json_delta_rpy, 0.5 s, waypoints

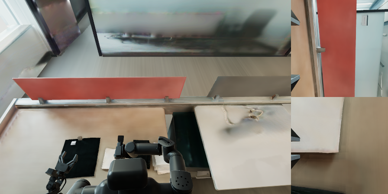R 303 115 44, 1 10 -99, 1 -99 -10, 23. L 295 442 213, 97 -25 1, -25 -97 0, 82. Camera -54 -57 1277, 63 -3 -78, -3 -100 2

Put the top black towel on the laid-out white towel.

{"right": {"position": {"x": 1.3, "y": -17.6, "z": 115.7}, "rotation": {"roll": 0.6, "pitch": 0.2, "yaw": -0.5}, "grip": 0.37}, "left": {"position": {"x": 0.0, "y": 0.0, "z": 0.1}, "rotation": {"roll": 0.0, "pitch": 0.0, "yaw": -0.1}, "grip": 0.76}}
